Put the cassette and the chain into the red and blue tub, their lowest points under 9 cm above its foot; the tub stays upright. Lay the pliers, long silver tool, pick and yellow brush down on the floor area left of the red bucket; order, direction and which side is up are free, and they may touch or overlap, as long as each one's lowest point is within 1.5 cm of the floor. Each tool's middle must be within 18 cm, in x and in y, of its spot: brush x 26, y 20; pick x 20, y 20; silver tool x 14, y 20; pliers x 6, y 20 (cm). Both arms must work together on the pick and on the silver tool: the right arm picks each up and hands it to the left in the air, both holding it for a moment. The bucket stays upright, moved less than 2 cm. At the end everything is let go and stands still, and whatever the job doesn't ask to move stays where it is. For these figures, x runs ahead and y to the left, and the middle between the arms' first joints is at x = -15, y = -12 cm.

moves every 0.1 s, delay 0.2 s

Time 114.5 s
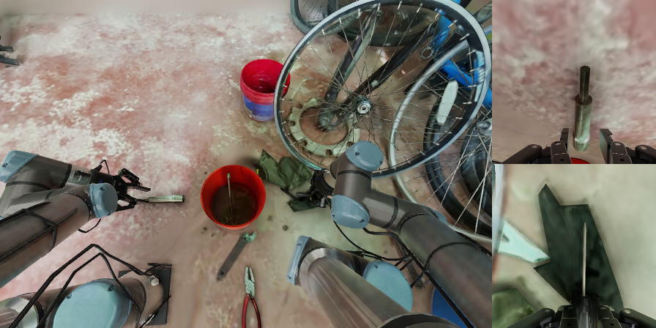C564 R563683309489599501488500401015 L423672304563578503494500600038

R500489501
R500484502
R498481503
R497479504
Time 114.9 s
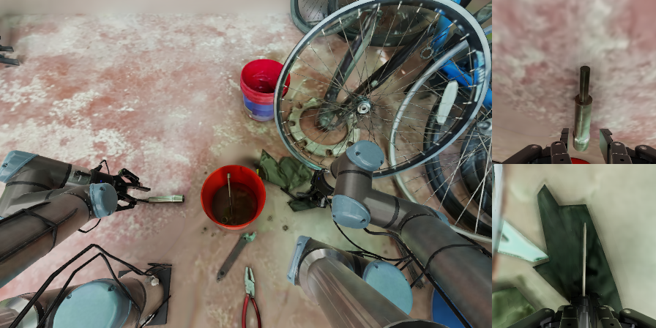C564 R563681308489599501488499401015 L423672304563578503494500600038

R495478506
R494478507
R494481507
R494484506
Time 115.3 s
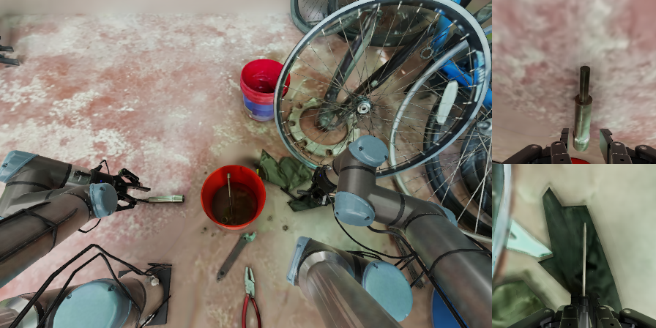C564 R562677309489599501488499401015 L423672304563578503494500600038

R496489505
R497493503
R498495502
R499497502
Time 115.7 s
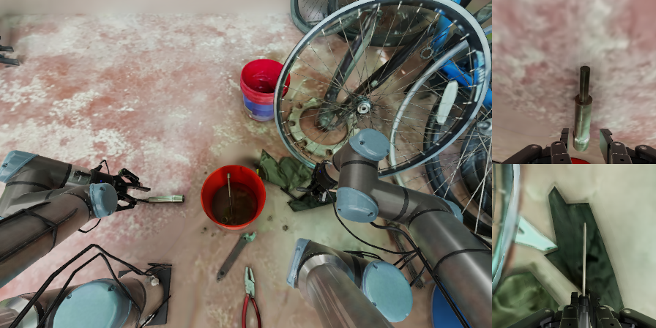C564 R561673310489599501488499401015 L423672304563578503494500600038

R500498502
R500499502
hold
hold
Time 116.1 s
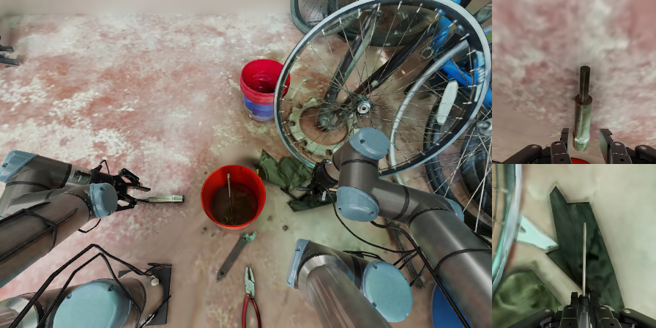C564 R561672311489599501488500401015 L423672304563578503494500600038

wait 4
R497497503
R489487514500499500490
R474474530501498501490
R453458547501496501490
R428445561502494503490
R399434568502493504490
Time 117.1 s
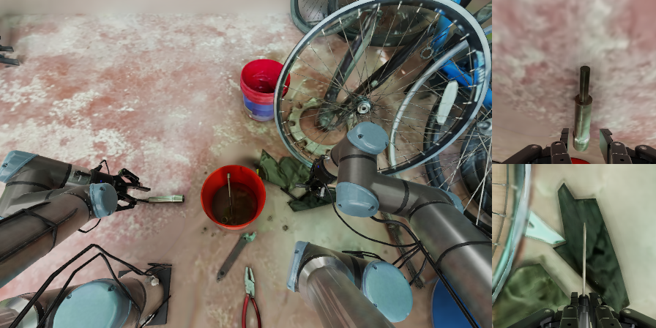C564 R557669315489599501489500401015 L423672304563578503494500600038

R413447554501494503490
R392443550501493504490
R372442541500493504490
R394455530500494504490
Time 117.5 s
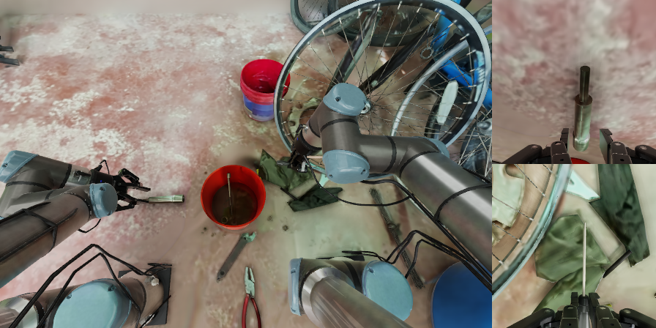C564 R537654331487599502494502400015 L423672304563578503494500600038

R375453521499494504490
R366454509499494505490
R392464503499495504490
R388466494498495504490
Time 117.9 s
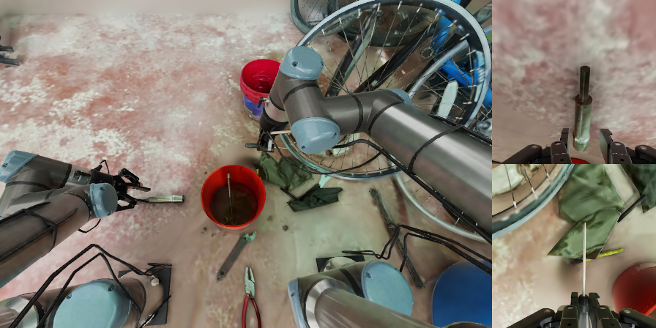C564 R508642338483599502500502400015 L423672304563578503494500600038

R399471488498495503490
R416477486498496502490
R440484488499497502490
R463490491
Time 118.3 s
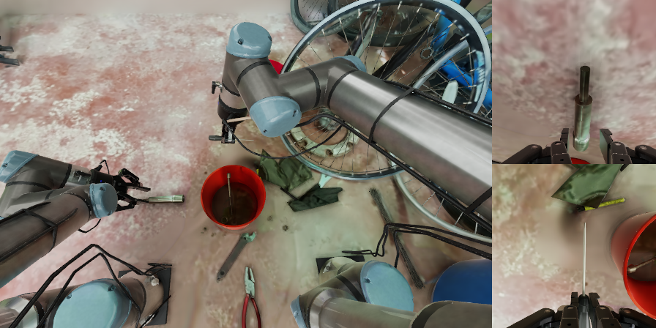C564 R482634337480598500504501400015 L423672304563578503494500600038

R481495495
R491498497
R496499498
R498500499
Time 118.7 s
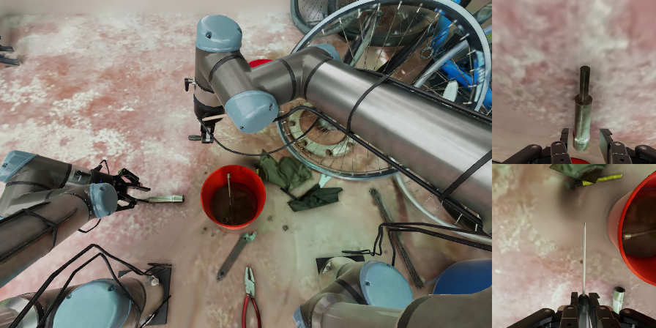C564 R473632335479598499505500400015 L423672304563578503494500600038

hold
hold
hold
hold
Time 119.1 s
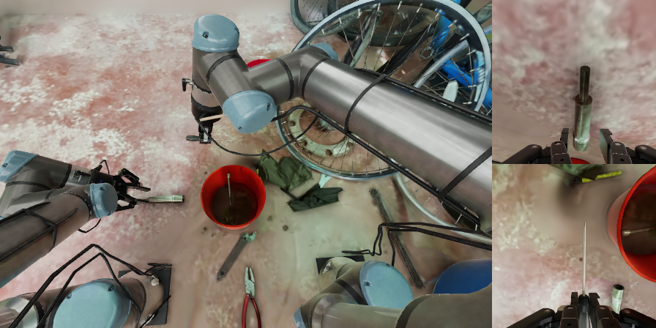C564 R473632335479598499505500400015 L423672304563578503495500600038

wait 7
L503495507
L511480524500501502500
L525458547499501504500
L545431567499501506500
L566404579499501507500
L558418563500500505500
L571403558500500504500
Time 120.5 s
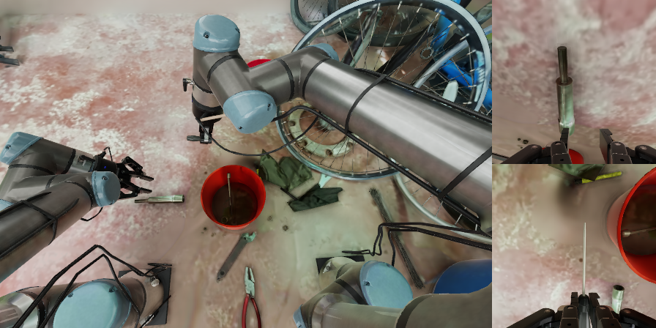C564 R473632335479598499505500400015 L430661316560580502495501600038

L577397547501499503500
L563417533
L562418525
L550434515
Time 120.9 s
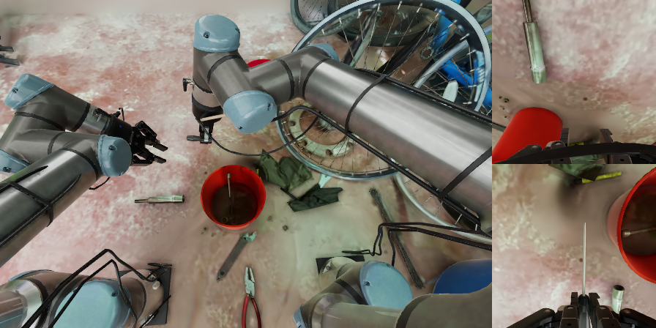C564 R473632335479598499505500400015 L447638330557582502495500600038

L536453509
L523470505
L512484502
L506492501
